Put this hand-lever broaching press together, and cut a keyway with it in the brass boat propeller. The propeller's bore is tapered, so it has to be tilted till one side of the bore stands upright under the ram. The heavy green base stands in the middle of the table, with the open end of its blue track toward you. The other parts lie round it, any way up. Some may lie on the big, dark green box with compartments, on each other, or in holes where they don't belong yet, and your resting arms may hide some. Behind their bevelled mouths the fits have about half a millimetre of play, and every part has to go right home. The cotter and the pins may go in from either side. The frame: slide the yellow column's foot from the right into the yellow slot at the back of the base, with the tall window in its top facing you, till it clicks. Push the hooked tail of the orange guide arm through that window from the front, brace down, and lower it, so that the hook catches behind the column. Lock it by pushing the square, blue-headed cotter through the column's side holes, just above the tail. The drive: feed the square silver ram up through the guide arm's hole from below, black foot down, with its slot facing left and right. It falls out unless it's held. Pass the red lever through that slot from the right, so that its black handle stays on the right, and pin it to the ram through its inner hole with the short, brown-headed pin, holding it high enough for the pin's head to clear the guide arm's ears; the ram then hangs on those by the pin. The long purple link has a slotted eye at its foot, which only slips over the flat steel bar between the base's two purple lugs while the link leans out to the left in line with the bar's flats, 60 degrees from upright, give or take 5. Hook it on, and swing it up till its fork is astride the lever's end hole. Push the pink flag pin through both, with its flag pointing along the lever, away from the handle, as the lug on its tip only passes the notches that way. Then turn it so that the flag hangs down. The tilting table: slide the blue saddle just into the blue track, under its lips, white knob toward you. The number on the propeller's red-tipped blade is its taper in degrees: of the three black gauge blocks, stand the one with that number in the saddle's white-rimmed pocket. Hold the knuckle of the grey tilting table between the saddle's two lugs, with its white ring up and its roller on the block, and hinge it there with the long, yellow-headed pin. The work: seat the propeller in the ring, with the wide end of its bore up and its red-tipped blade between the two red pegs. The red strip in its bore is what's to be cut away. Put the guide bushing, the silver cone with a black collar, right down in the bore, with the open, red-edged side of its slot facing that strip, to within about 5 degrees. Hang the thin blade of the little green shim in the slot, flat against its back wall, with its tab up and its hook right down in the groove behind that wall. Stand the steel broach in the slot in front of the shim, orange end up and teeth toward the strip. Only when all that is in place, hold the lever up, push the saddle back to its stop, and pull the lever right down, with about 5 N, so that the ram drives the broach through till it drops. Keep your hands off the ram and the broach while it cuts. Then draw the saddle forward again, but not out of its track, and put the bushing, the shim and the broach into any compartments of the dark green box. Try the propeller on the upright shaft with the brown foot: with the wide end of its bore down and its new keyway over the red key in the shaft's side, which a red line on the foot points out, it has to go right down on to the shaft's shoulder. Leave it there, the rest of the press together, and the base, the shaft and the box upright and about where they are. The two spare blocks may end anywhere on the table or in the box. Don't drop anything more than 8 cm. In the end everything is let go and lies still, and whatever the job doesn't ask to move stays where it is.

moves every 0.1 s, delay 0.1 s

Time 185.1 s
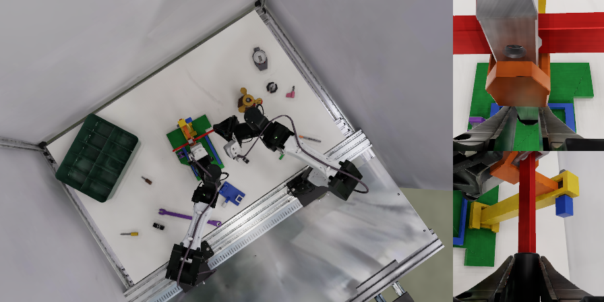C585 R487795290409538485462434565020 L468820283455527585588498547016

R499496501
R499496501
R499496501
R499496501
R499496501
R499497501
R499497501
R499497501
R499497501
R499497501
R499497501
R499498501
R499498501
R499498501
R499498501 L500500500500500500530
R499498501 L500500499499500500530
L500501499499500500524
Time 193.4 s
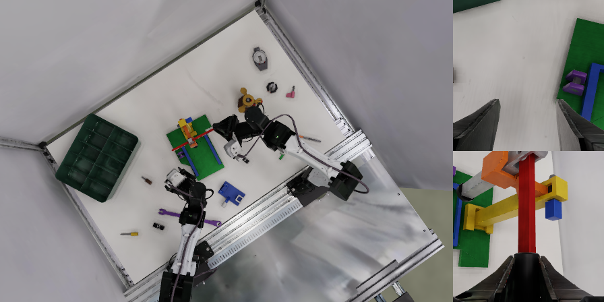C585 R487791290408537485462434565020 L446829256436538566571496571045

L463520463497487500500
L464519463499487500500
L469516468500489500500
L474515472501490500500
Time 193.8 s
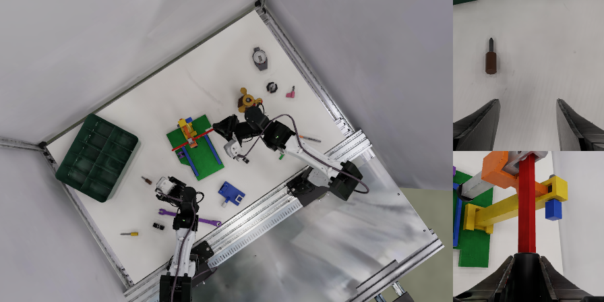C585 R487791290408537485462434565020 L435835246428541556562499579045

L481511479501493500500
L485510488502495500500
L487510495502497501500
L488511498
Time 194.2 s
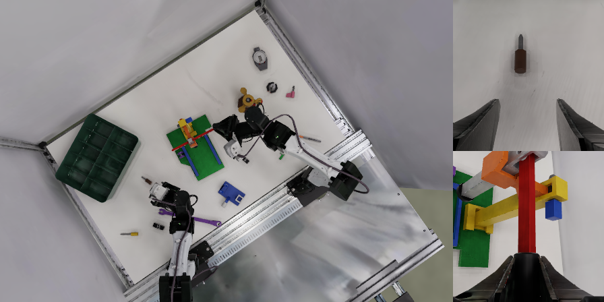C585 R487791290408537485462434565020 L429838241425541551556498583045

L489514498
L491514497
L492511497
L493511497
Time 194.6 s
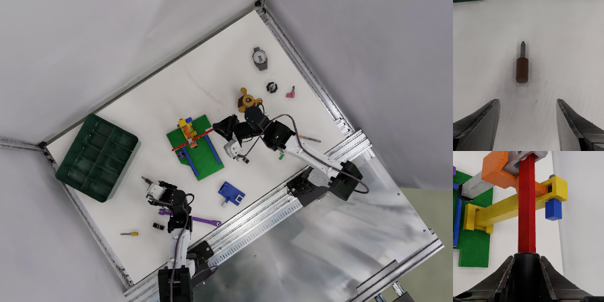C585 R487791290408537485462434565020 L426841242424540551554497584045

L493512496
L494511495
L496510493
L498507493
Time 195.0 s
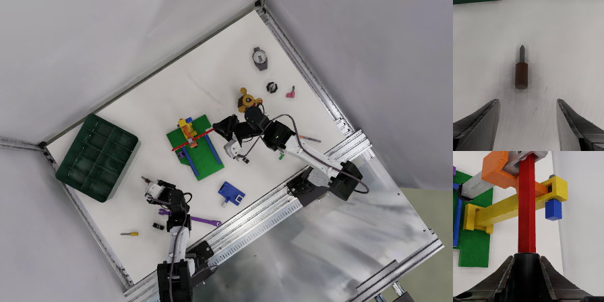C585 R487791290408537485462434565020 L424843244424540551554496584045

L498506493
L498506492497500500500
L498507491496499500500
L499507492497499500500
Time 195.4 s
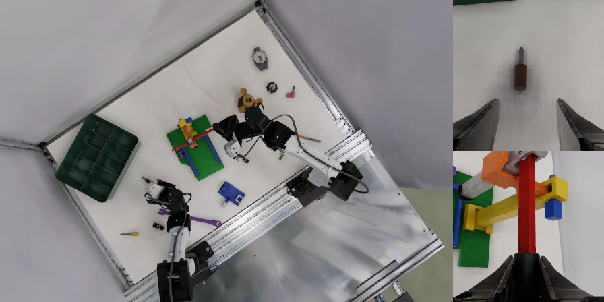C585 R487791290408537485462434565020 L424843244424540552555496584045

L500505494
L500504495
L499501497
hold
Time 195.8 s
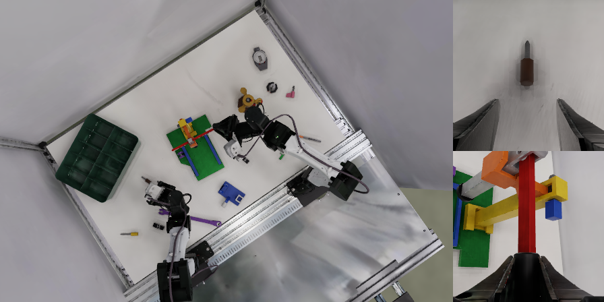C585 R487791290408537485462434565020 L424844242424541551555497584045

hold
L499494504501500501500
L498489509503500501500
L492497513
L487503516502499501500
L487504517
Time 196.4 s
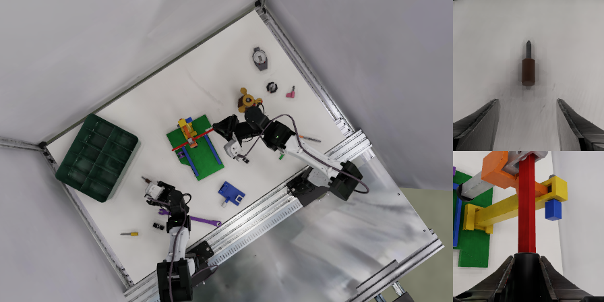C585 R487791290408537485463433565020 L423845242423541550554499584045

L489503519504501500500
L491498520506502500500
L491498520507502500500
L494496518506502501500
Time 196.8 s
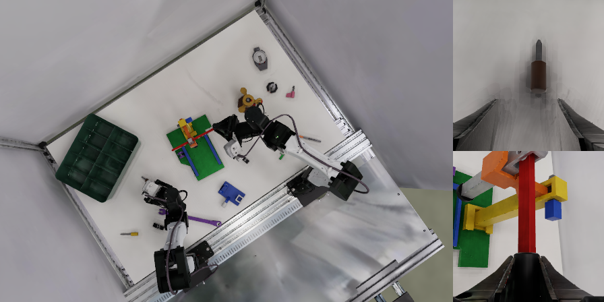C585 R487791290408537485463433565020 L419851242423543547553503585045

L495495518507502501500
L496494517507502501500
L495496515506501500500
L495498514505501500500
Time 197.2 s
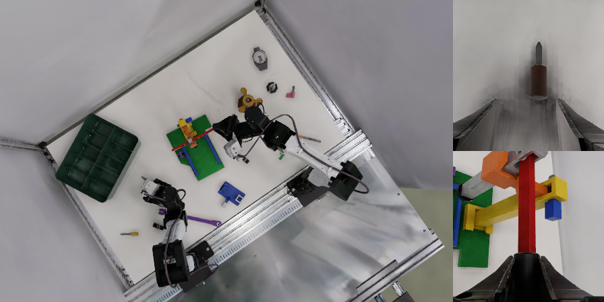C585 R487791290408537485463433565020 L418853243423543547553503585045

L495498514505501500500
L496497514505502500500
L497496513504502500500
L498496511503502500500
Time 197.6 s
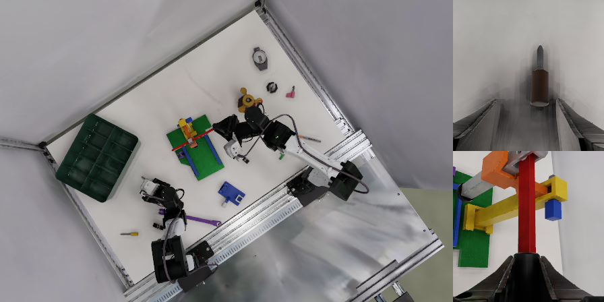C585 R487791290408537485463433565020 L417854243423543547553501585045

L500496511503502500500
L500496511503502500500
L500496510503502500500
L500496510503502500500
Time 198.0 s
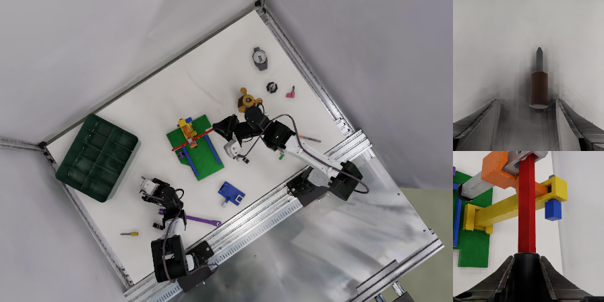C585 R487791290408537485463433565020 L417854244423542547553501585045

L500496509503501500500
L500496508
L499496505
L500496503
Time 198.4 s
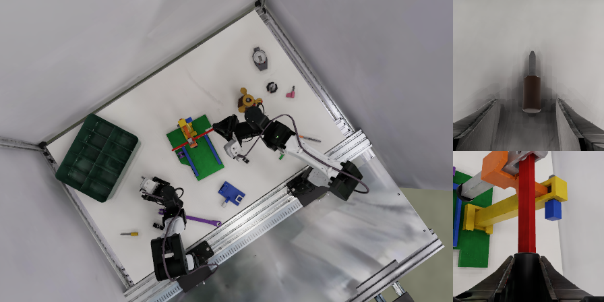C585 R487791290408537485463433565020 L417854245424542549554500584045

L500497502
L500498501
L500498501
hold
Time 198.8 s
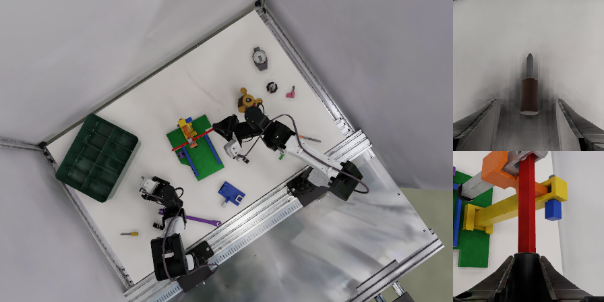C585 R487791290408537485463433565020 L417854246424542549554500584045

hold
L500499500500500500460
L499499500500500500460
L499499500500500500466
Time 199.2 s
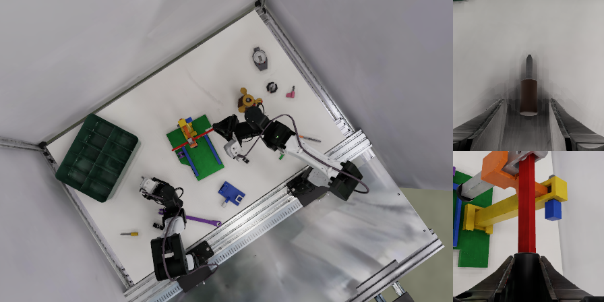C585 R487791290408537485463433565020 L417854246424541549554499584024

L500499500500500500488
L500499500500500500488
L500499500500500500488
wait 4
L501498499
L503495498499499501490
L504484498
L504474498499500501490
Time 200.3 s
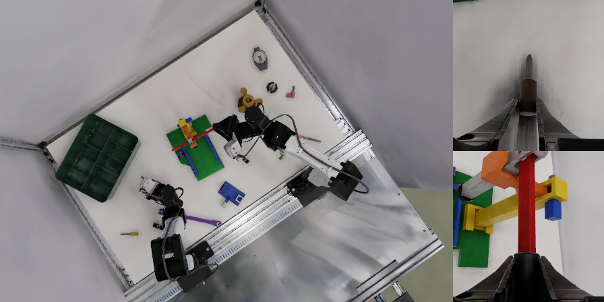C585 R487791290408537485463433565020 L417853246423541549554499584013

L512466502499503502490
L521464504498505503490
L535467504496510503490
L545469503494512504490
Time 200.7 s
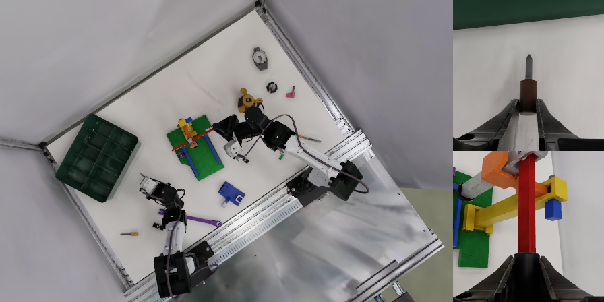C585 R487791290408537485463433565020 L420840249425537555558496582013

L548468499494513504490
L549467498494513505490
L547467498495512505490
L546468499496511504490
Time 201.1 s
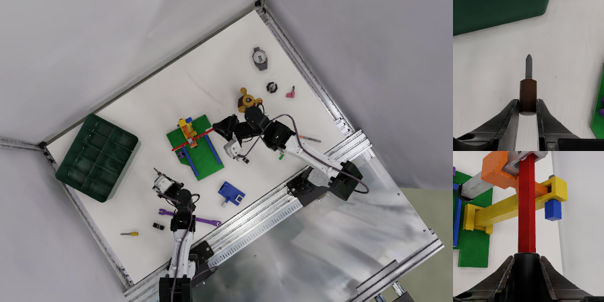C585 R487791290408537485463433565020 L437826253434533568570495571013

L546470503495510504490
L545471506496508503490
L546473507495507503490
L546476506495506503490
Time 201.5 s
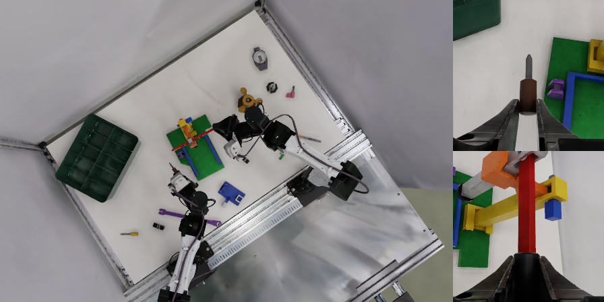C585 R487791290408537485463433565020 L454813257444530577580496560013

L546476502495506504490
L545477499496506504490
L540477496496505504490
L535477496497504503490
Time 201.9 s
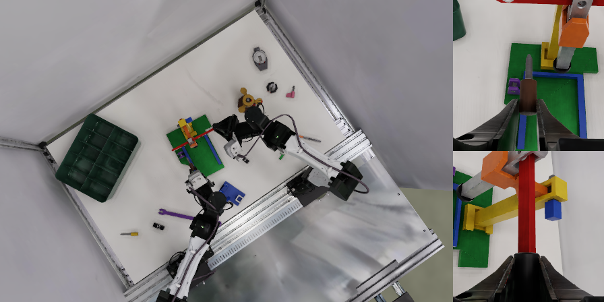C585 R487791290408537485463433565020 L471800259453528584586495550013

L520484504497503503490
L508492512497502503490
L497503514496500504490
L495508513495500504490
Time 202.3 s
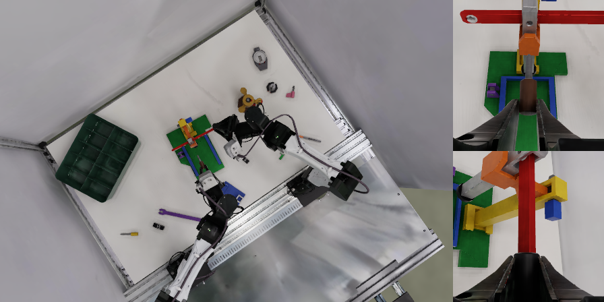C585 R487791290408537485463433565020 L479791261457526587588493546013

L496509512496501503490
L497507511497501502490
L498506512498502502490
L498505513
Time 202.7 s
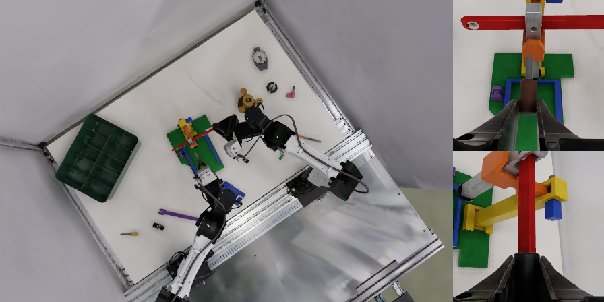C585 R487791290408537485463433565020 L477792263456527585588496547013

L500504511
L501503508
L503503507
L502502506
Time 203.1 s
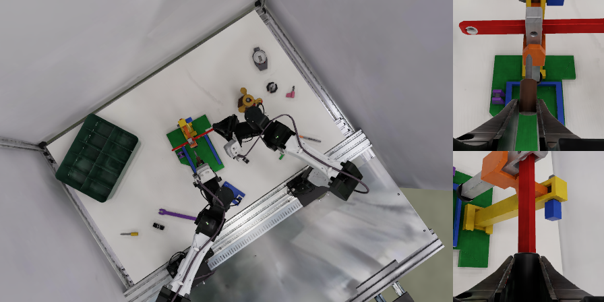C585 R487791290408537485463433565020 L476793265456527586588496547013

L502502506
L502503505
L502503505
L501503503
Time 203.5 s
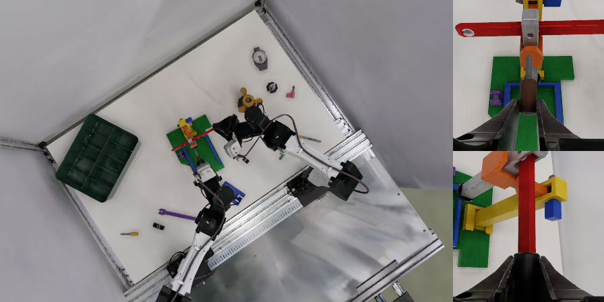C585 R487791290408537485463433565020 L477793266457527586589497546013

hold
hold
hold
hold
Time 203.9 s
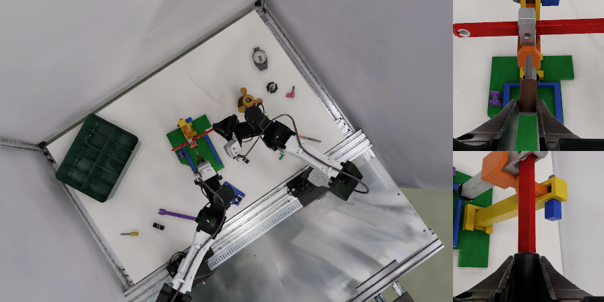C585 R487791290408537485463433565020 L477794266457528586589497545013

hold
L498500502
L497500505500499500490
L497499505
L497500506501499500490
L497500507
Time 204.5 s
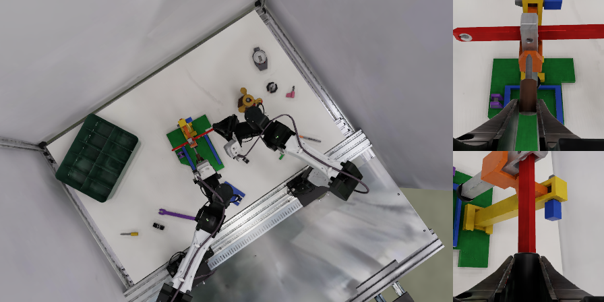C585 R487791290408537485463433565020 L476793267456527586589497546013

L497500506
L497501507501500500490
L498501507
L498499506
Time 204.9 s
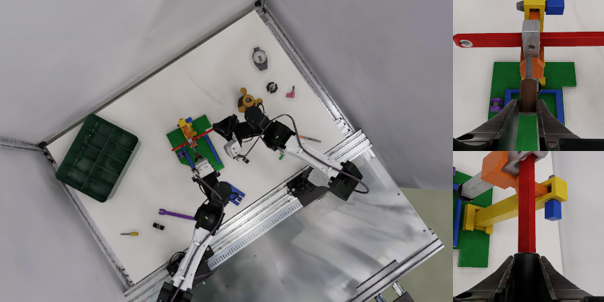C585 R487791290408537485463433565020 L475793269455527585588497547013

L499500504
L501500502
L502500502
L501500501
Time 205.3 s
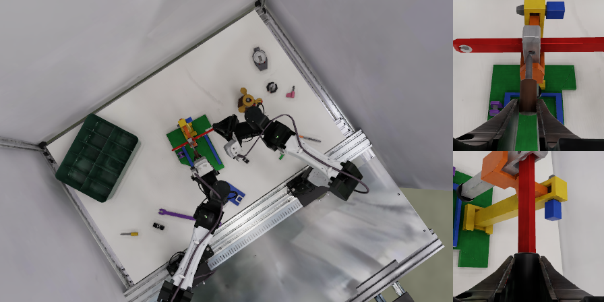C585 R487791290408537485463433565020 L474793270455526586588496547013

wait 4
L499500503
L498500505
L497500508
L496500509
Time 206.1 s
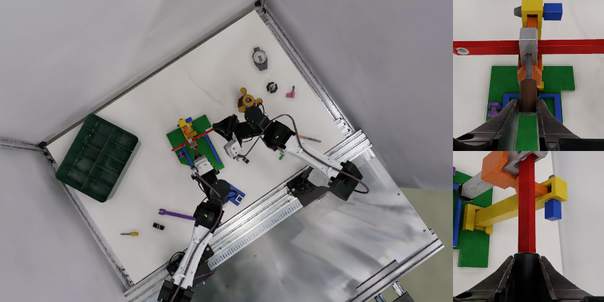C585 R487791290408537485463433565020 L474794271456526586588497547013

L496499508
L496498508
L496498508
L495498508
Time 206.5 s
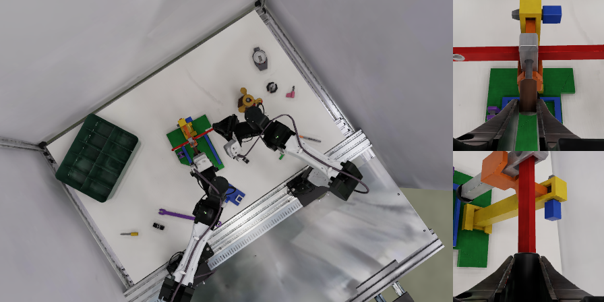C585 R487791290408537486463433564020 L473794274456527586589497546013

L494499508
L494499508
L495499507
L495499507
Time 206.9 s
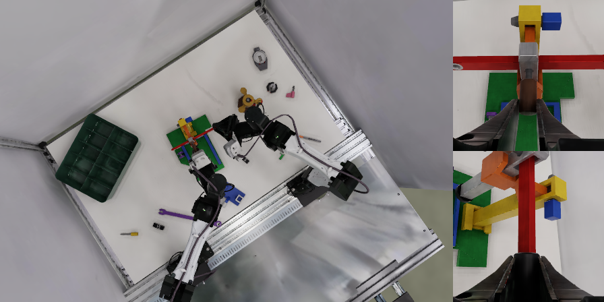C585 R487791290408537486463433564020 L472794276456527586589496546013

L494499508
L494499508
L494499509
L494499509
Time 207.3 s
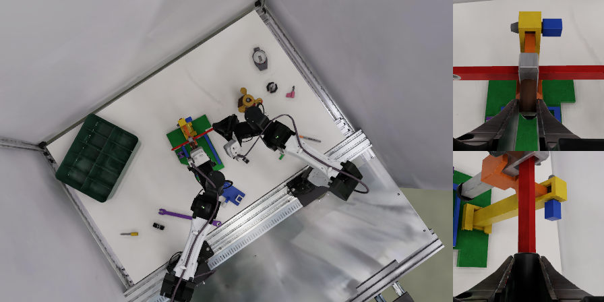C585 R487791290408537486463433564020 L471794278456527586589497546013

L500500500
R501501498 L500500500500500500490
R501502498 L500500499
R501502498 L500500498
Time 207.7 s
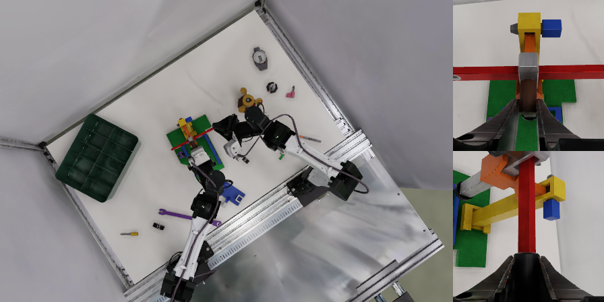C585 R487791290408537486463433564020 L471794278456527586589498546013

R501501498 L500500497
R501501498 L500500497
R501501498 L500500497500500500530
R501502498 L500500497500500500530
R501501498 L500500497500500500527
L500500497
L500500497
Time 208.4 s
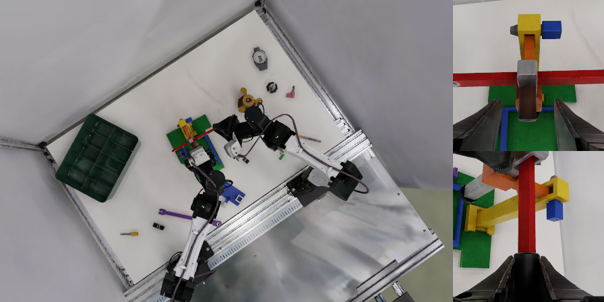C585 R487792290409537485462434565020 L471794278456527586589498546042

L500500498
L499500498
L499500498
L499500498
L499501498
L499502498
L499503499
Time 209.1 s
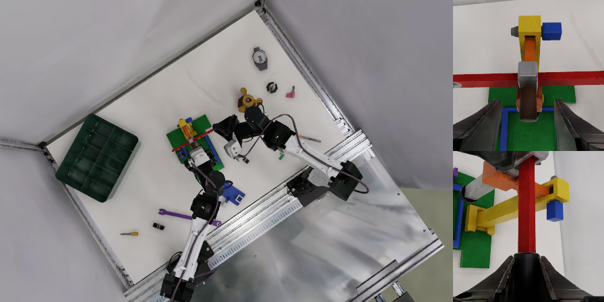C585 R487792290409537484462434565020 L471793278456527586589497546042

L500503499
hold
hold
hold
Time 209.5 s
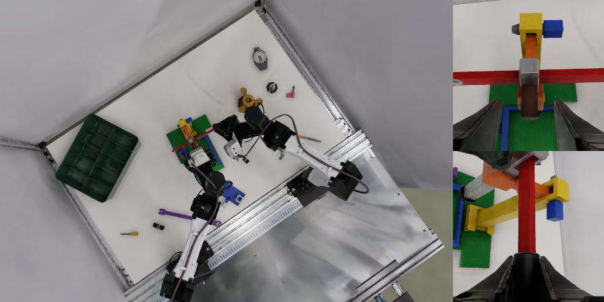C585 R487792290409538485462434565020 L471794277456527586589498546042

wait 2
L500496499501499499500
L501491497502499499500
L505485491
L509480485
L511481483
L509484485
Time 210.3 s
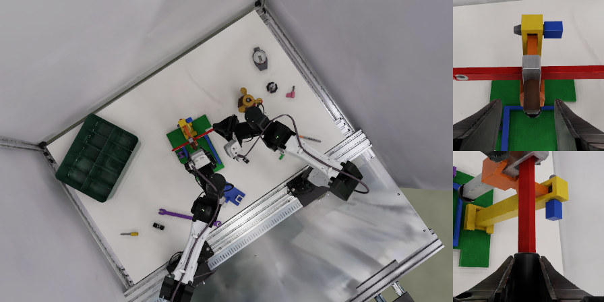C585 R487791290408538485462434565020 L472791275456526586589497546042

L505487488499499499500
L503489491
L504489491
L505488491499500500500
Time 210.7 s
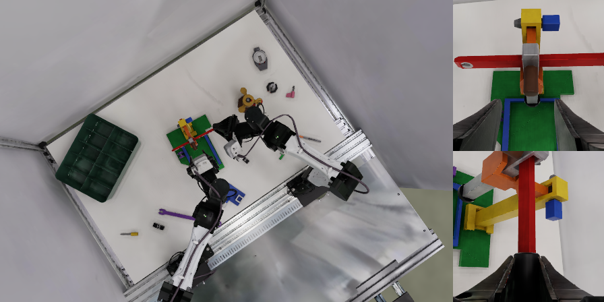C585 R487791290408538485462434565020 L474789272456526586589497546042

L505488492
L503489495
L502490497
L501491499
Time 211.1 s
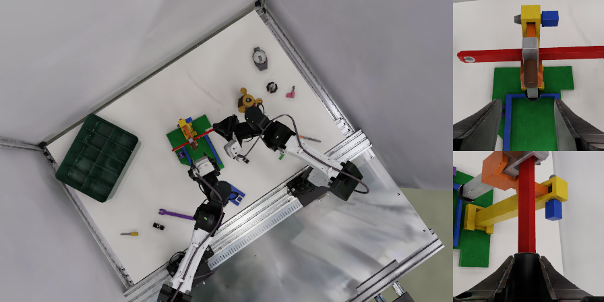C585 R487791290408538485462434565020 L475788270457527586589499545042

L502491499
L502490499
L502490500
L502491500
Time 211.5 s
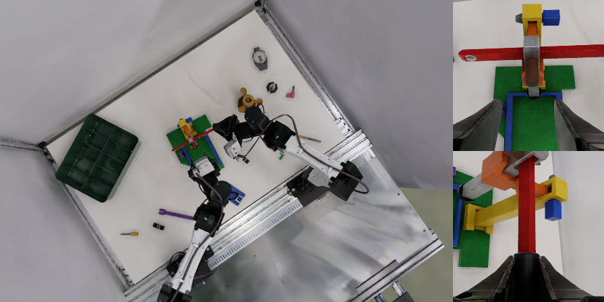C585 R487791290408537485462433565020 L475788269457527586589499546042

L501496500
hold
L500502499
hold
